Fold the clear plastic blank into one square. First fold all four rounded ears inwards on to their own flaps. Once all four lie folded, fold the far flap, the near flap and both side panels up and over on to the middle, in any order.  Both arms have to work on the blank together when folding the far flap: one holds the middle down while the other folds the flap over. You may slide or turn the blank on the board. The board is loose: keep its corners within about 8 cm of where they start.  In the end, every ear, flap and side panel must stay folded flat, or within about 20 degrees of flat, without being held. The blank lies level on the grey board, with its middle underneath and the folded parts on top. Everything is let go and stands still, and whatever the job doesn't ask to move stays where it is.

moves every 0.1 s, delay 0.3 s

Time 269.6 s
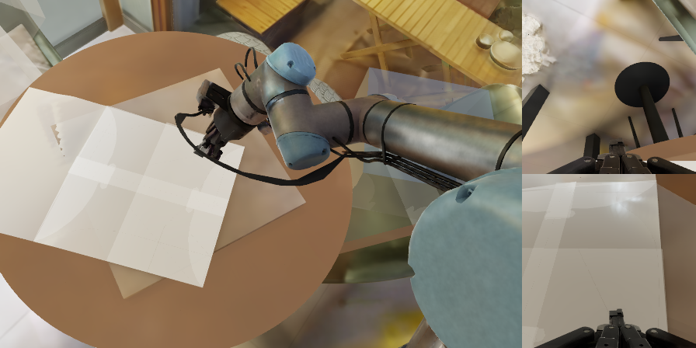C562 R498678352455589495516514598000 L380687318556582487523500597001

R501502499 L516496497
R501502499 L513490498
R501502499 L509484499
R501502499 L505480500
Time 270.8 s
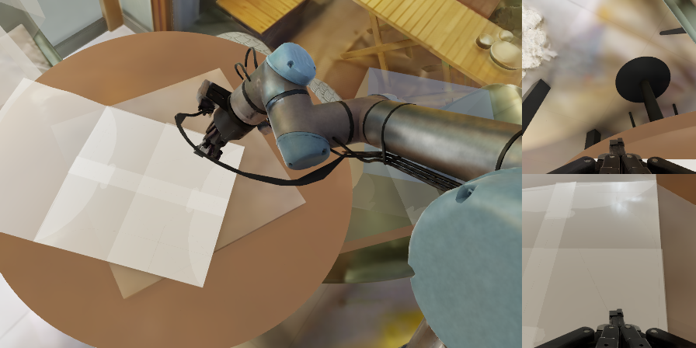C562 R498678352455589495516514598000 L385680316556582486523501597001

R501502499 L508474500
R501502499 L509474499
R501502499 L509474499
R501502499 L510475499
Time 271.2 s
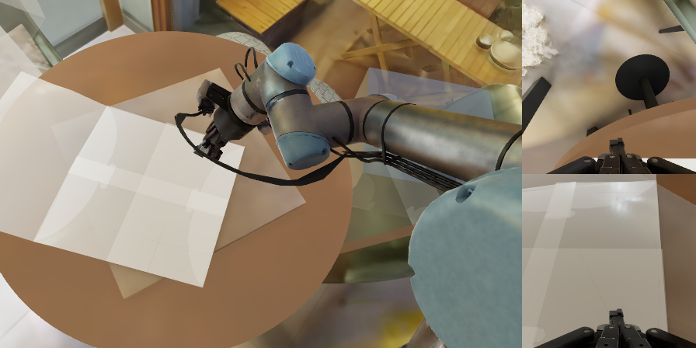C562 R498678352455589495516514598000 L387674316556582486523501597001

R501502499 L510476498501500501500
R501502499 L512477498
R501502499 L512477497
R501502499 L513477497
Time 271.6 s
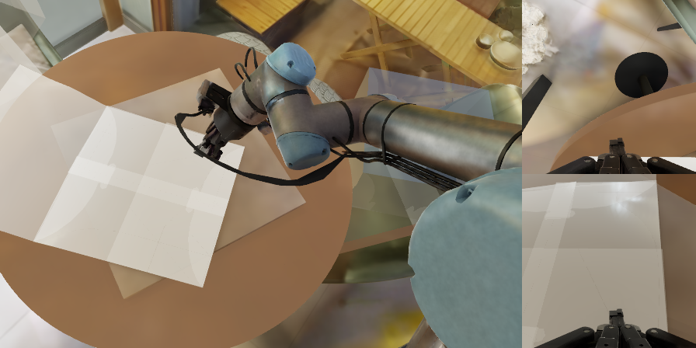C562 R498678352455589495516514598000 L389668316556582487523500597001

R501502499 L513478497500500501500
R501502499 L514478497
R501502499 L515479496
R501502499 L516479496500500501500
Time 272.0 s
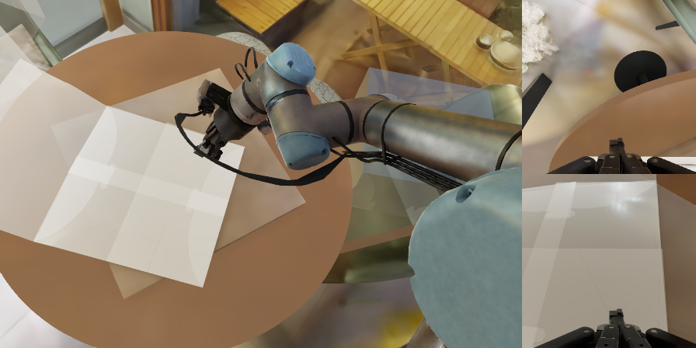C562 R498678352455589495516514598000 L391663315555583487523500597001

R501502499 L516480496
R501502499 L517481496500500502500
R501502499 L518481496
R501502499 L518482496
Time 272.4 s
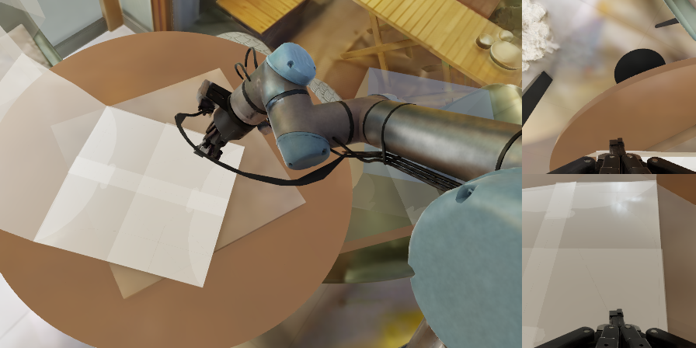C562 R498678352455589495516514598000 L395658315554583487523500597001

R501502499 L518482496
R501502499 L518483496501500502500
R501502499 L519484495
R501502499 L520484495
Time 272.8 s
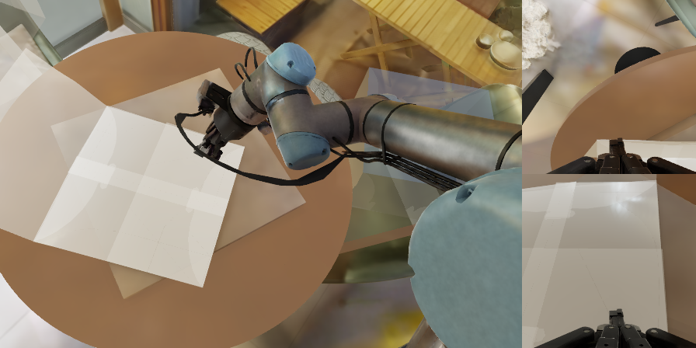C562 R498678352455589495516514598000 L399654314553584487523501597001

R501502499 L520485495
R501502499 L521487495
R501502499 L522489495500500501500
R501502499 L523491495501500502500
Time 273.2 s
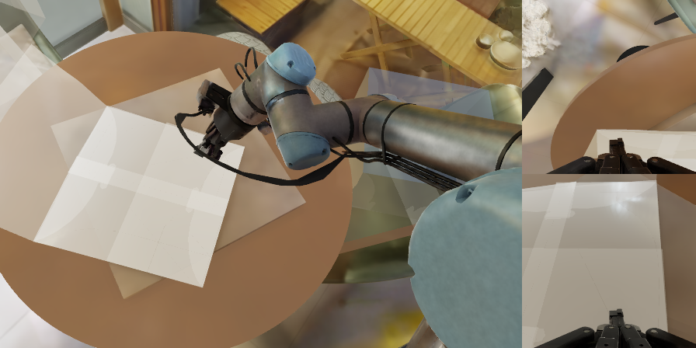C562 R498678352455589495516514598000 L404650313552585488523500597001

R501502499 L523492495
R501502499 L523493495
R501502499 L523493494
R501502499 L524494494500500502500
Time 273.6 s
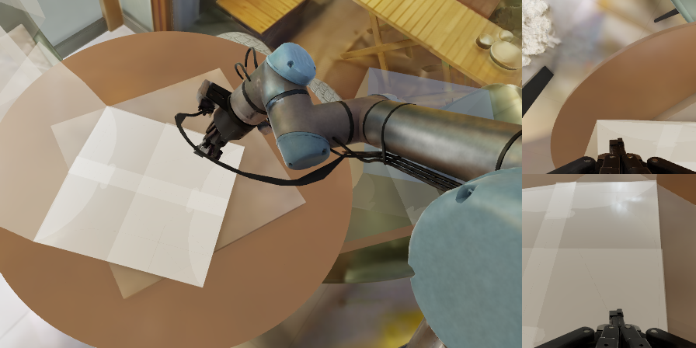C562 R498678352455589495516514598000 L409648312551585488523500597001

R501502499 L524494494
R501502499 L524495494
R501502499 L524497494
R501502499 L524498494501500502500
